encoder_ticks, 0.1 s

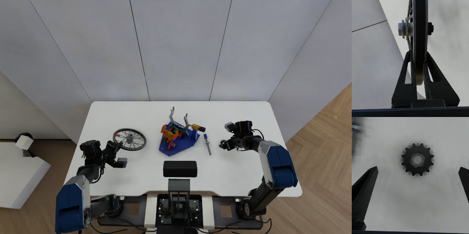R joints 6 99 -47 11 12 -19, 320 -263 52, 44 23 -87, 46 -89 0, 97. L joints 13 73 -22 -11 -32 119, 264 301 111, 76 -36 -54, -43 32 -84, 12. Camera -139 4 951, 57 2 -82, 2 -100 -1
2122,3171,1509,2176,2181,1835,97,2196,2875,1801,1922,1681,3406,12

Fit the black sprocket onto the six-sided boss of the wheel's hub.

2122,3171,1509,2176,2181,1835,97,2202,2838,1752,2088,1609,3506,0
